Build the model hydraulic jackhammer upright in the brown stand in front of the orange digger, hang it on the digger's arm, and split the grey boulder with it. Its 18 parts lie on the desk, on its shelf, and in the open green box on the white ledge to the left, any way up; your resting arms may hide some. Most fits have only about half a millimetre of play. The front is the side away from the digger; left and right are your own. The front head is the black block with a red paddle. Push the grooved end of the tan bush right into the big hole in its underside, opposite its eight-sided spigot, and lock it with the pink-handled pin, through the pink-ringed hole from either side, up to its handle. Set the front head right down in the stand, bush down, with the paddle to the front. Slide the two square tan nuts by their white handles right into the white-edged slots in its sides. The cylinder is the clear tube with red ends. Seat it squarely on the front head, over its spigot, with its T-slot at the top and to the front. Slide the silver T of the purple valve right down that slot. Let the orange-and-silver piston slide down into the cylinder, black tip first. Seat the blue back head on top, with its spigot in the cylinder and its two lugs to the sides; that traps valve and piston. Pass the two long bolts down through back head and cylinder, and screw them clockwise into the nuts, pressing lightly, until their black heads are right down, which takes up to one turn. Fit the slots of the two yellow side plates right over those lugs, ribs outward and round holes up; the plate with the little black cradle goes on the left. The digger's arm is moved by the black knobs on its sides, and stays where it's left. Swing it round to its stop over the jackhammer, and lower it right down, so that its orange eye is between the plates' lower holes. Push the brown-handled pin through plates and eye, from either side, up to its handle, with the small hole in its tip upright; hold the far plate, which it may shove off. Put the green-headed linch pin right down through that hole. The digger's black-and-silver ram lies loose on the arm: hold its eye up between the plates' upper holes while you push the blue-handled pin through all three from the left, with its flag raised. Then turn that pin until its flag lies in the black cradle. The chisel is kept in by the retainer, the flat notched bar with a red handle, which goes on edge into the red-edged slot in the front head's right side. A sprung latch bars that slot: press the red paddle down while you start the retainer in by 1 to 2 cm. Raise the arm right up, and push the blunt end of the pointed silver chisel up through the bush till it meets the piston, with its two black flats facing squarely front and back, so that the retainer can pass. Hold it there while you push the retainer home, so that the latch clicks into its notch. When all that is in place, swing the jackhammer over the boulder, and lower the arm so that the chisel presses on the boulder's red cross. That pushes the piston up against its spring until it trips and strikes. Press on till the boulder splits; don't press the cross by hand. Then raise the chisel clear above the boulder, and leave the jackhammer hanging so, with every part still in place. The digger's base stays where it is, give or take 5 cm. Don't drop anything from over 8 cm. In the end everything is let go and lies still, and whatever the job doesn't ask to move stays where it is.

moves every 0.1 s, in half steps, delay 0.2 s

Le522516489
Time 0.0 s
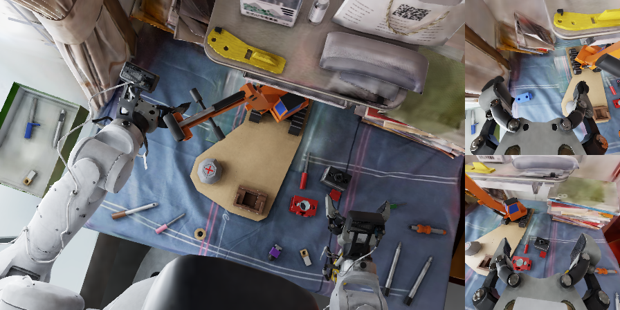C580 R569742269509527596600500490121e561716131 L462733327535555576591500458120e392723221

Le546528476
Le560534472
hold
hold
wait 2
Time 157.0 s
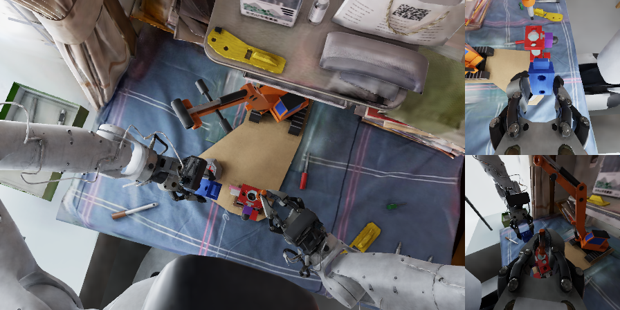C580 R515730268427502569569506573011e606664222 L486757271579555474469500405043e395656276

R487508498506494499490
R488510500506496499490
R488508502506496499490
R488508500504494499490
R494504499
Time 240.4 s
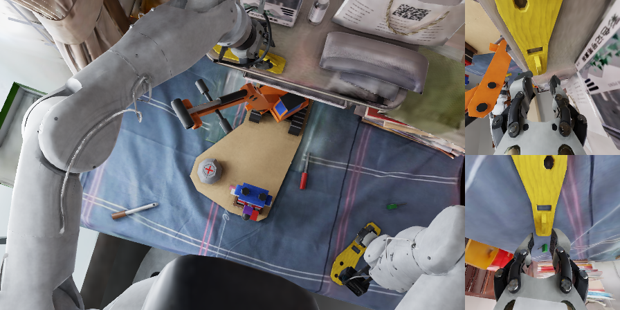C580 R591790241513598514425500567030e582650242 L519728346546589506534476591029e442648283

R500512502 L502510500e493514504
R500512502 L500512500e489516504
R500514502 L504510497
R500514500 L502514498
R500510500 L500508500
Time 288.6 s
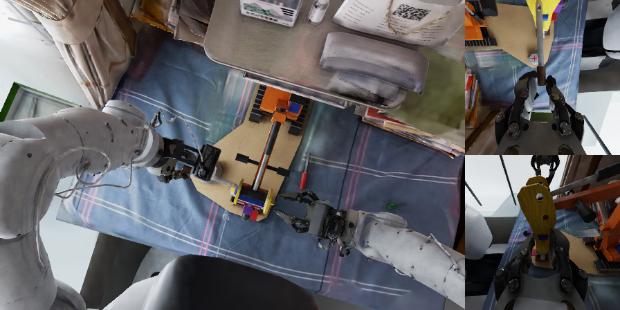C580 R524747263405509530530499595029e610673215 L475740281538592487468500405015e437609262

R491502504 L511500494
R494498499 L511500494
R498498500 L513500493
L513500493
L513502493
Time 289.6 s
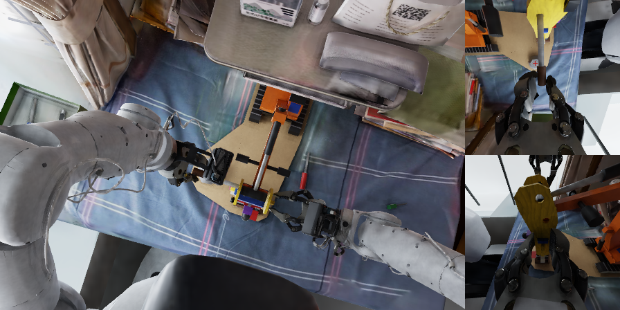C580 R521748264405510531531499595029e609673216 L481740279537592487467500406015e441609260

L515500493
L530500488
L536500487
L538500486
L531498490
L533496489
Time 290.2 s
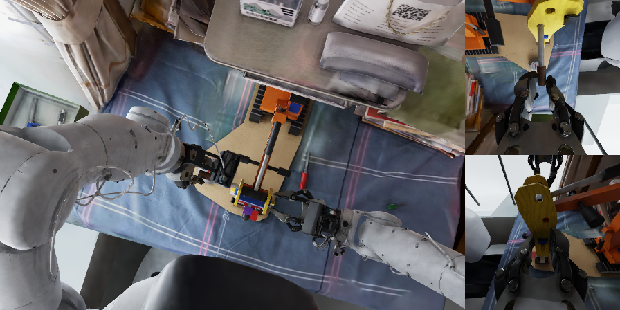C580 R521748264405510531531499595029e609673216 L484740278536593488468500405015e443609260

L536496489
L538496488
L531496492
L527494493
L527494493
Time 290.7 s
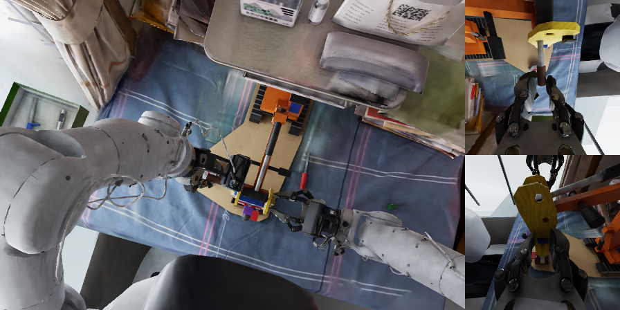C580 R521748264405510531531499595029e609673216 L489741276535593487468499405015e446609259

L525494495
L525494495
L529494492
L527494493
L522494496
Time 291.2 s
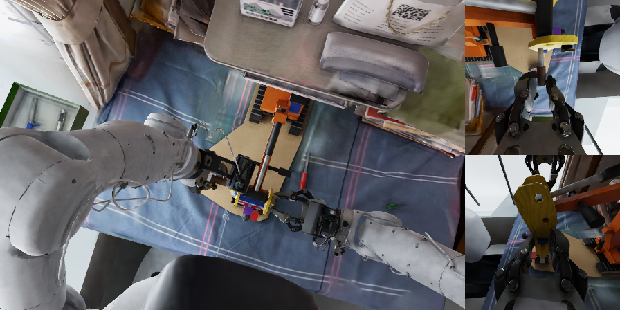C580 R521748264405510531531499595029e609673216 L491741275535593487468499405015e447610259

L518494496
L518494496
L516494497
L516494497
L516494497
L516494497
L516494497
L516494497
L516494497
L516494497
L516494497
L516494497
L512494500
L508494500
L504494501
L502494502
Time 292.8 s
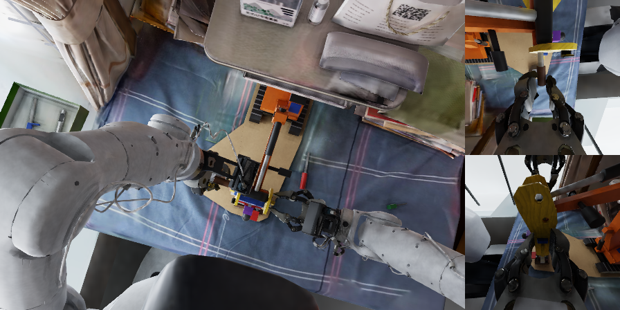C580 R521748264405510531531499595029e609673216 L492741275535593487467499406015e448610259

L502496502
L502496502
L502496502
L502498502
L502498502
L502498502
L502496502
L502496502
L502498502
L502498502
L502498502
L502498502
L502498502
L502498502507498496490
L500500500515498495490
L502500498496500501490
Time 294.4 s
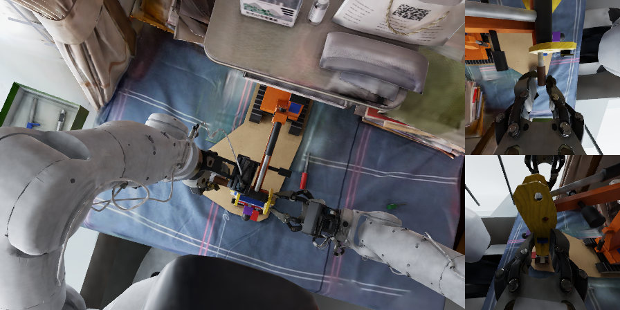C580 R521748264405510531531499595029e609673216 L492740275537592488467500406015e447610259

L503500495471500510490
L506500499495500503490
L508502500525500491490
L507498496505502497490
L507498494475502509490
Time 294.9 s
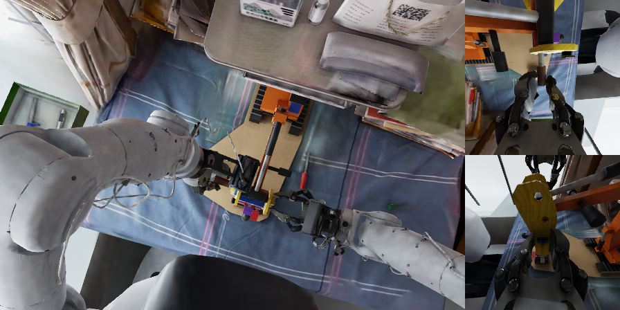C580 R521748264405510531531499595029e609673216 L493740275537592488468500405015e447610260

L508500498494500501490
L510500500525500491490
L507498496513500495490
L507498494490502502490
L507500496490502502490
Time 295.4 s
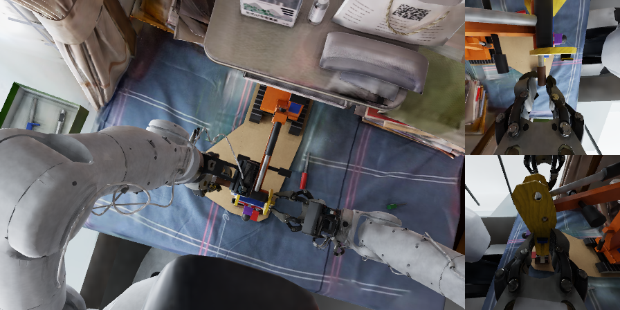C580 R521748264405510531531499595029e609673216 L494740274538592491468504405015e448609259

L508500498
L505500497
L505500497
L505500497
L505500497
L505500497
L505500497
L505500497
L505500497
L505500497
L505500497
L505500497
hold
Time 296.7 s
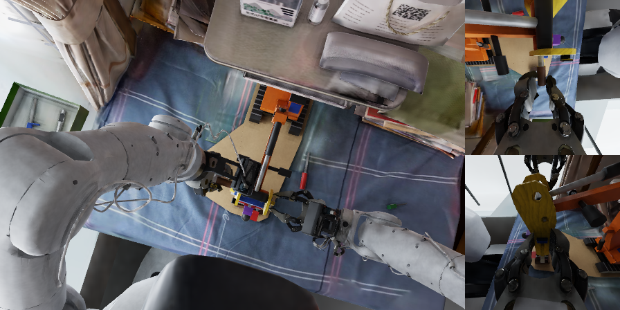C580 R521748264405510531531499595029e609673216 L494740274537592487467500405015e448610259

hold
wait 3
L506500499508500498490
L511500496513500495490
L505498497510500498490
L504498497489500504490
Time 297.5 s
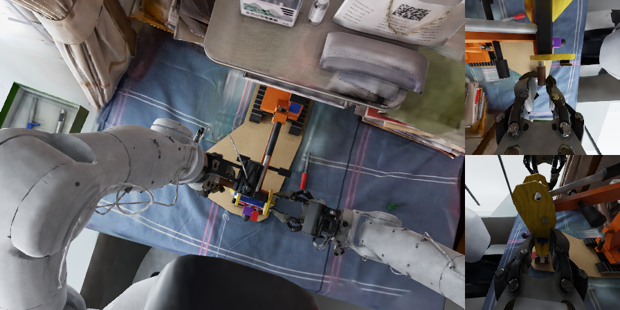C580 R521748264405510531531499595029e609673216 L496740274538592490467503406015e448610259

L505500497471500510490
L510500498494500501490
L512500500525500491490
L504500497506500499490
L501498496475500509490
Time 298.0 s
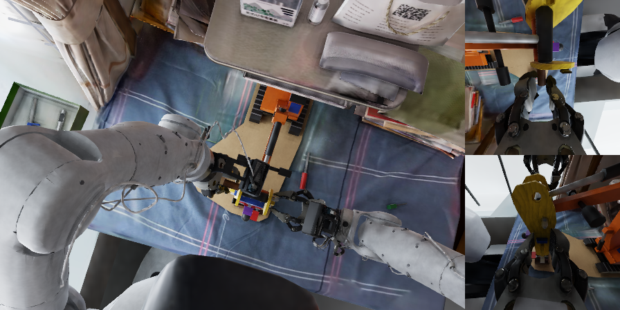C580 R521748264405510531531499595029e609673216 L498740273537592487467500406015e449611260

L504500499487500505490
L504500501509500496490
L502500500509500496490
hold
hold
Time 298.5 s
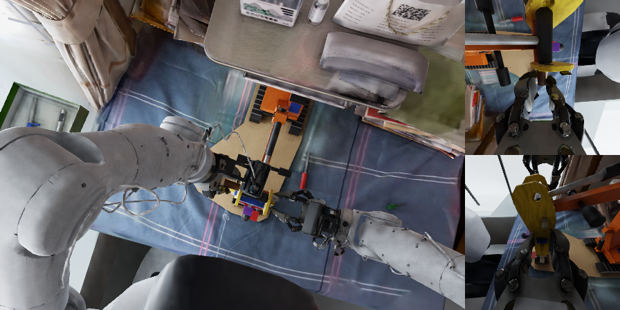C580 R521748264405510531531499595029e609673216 L498740273536592486467498405015e450611259

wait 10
L504498499500500498517
L502498500500500498517
L502498500500500500514
L492502502
L490504502
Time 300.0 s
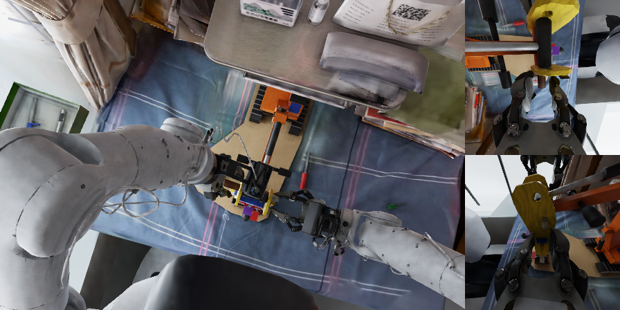C580 R521748264405510531531499595029e609673216 L500740272538591486467499406029e450610259

L490504502
L490504502
L488504502
L488504502
L490504502
L490504502
L488504502
L488504502
L490504502
L490504502
L488504502
L488504502
L490504502
L491504504
L489504504
R527500493 L467484511
R554500485500498498500 L446466517
R549506488 L456472517502496502500
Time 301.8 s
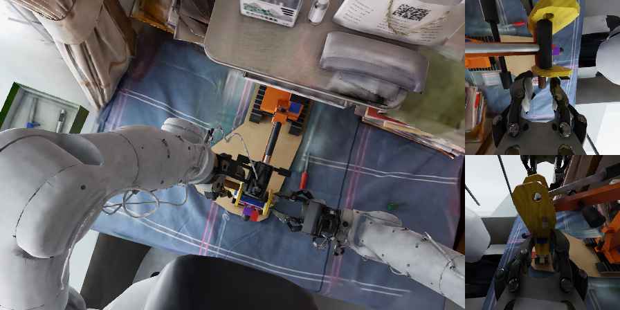C580 R522747264405509531531499595029e609673216 L500739272538592486467499406031e449610259

R546518495499498486500 L448496517502486502500
R550526496498494478500 L430512518500478502500
R563532500497494474500 L417518523500474502500
R541520502499498484500 L444514513500484502500
R539522500499498484500 L443516511500484502500
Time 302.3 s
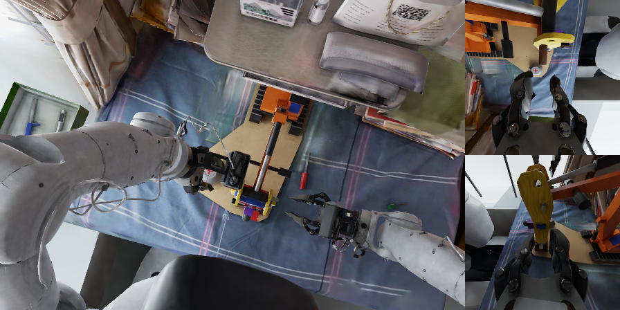C580 R533749262405518527527497596029e612669212 L488736277540591490476500403031e441606257

R546528497498494480500 L432522516500478502500
R557532499497494476500 L418528517499474504500
R541524500498496482500 L441520510498482502500
R541522500498496482500 L441520510498482502500
R549528498498494478500 L429524514498476502500
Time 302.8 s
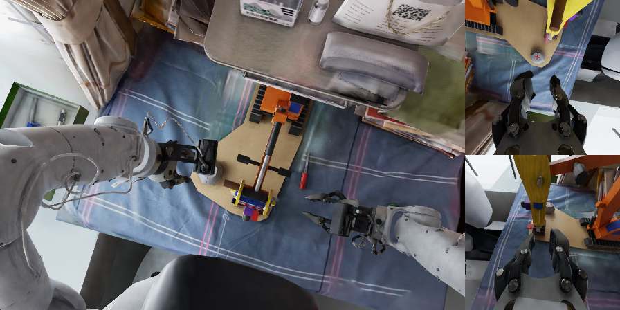C580 R542754262408532523522494597029e612665211 L475739281541591498493501400031e434607260

R557532499499492476500 L417528515498472502500
R540522498499496484500 L440520508498482502500
R542522498496496482500 L440522506498482502500
R550528496498494478500 L431524512500478502500
R557532501499492476500 L419528512498472502500
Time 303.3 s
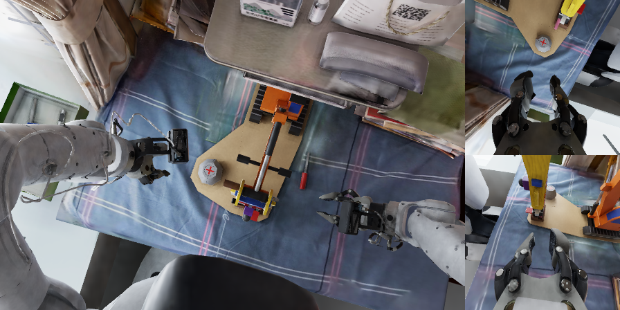C580 R551759262413546518516492598029e612662211 L462744285542591506511501401031e427610263

R541522500499496484500 L442520506498482502500
R540522498496496482505 L440520508498482502500
R550528496496494478505 L431524514498478502500
R559530498497494476500 L417528515498472502500
R542522498498496482500 L440520508498480502500
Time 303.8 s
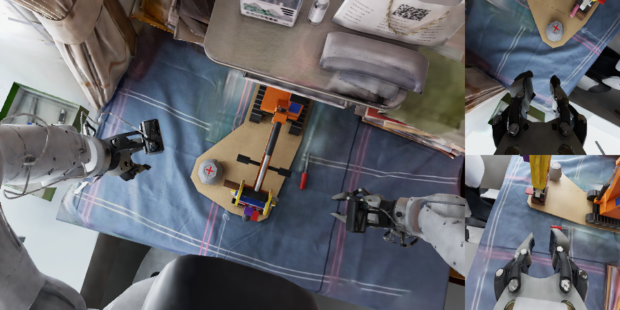C580 R561764262421559513509491599031e611660213 L448748289541590514528502404031e419613265

R542522496498496482500 L440522506498482502500
R550526496498494478500 L433526511498478502500
R559530498497492476500 L419532512498472502500
R542520498498494482500 L442522506498482502500
R542522496498496482500 L442524504498482502500
